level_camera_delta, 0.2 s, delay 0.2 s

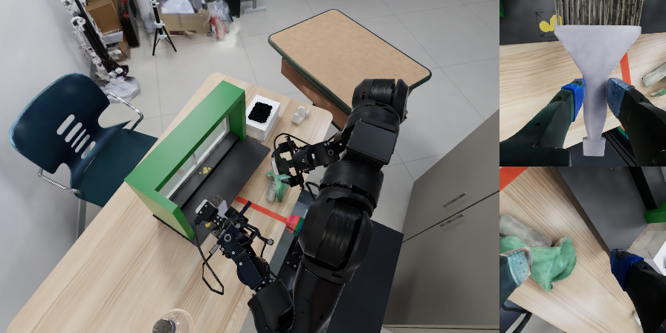R 87 774 443, -59 77 23, -28 -46 84, 68. L -63 762 260, -15 84 52, 61 -33 72, 20. Camera 902, 0 87 50, 100 0 0

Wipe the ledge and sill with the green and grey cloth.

R514515482471555491515 L468516394485485514485
